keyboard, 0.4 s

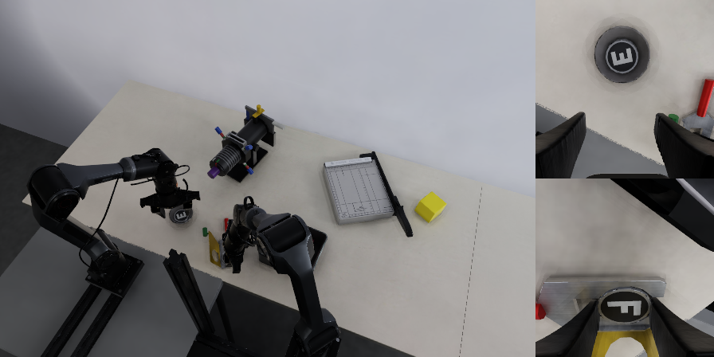R -116 1140 515, -28 96 -4, 14 0 -99, 45. L -271 1035 609, 0 100 0, 99 0 15, 62. Camera 1154, 0 82 58, 100 0 0

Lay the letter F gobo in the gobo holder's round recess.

R> f1 x41
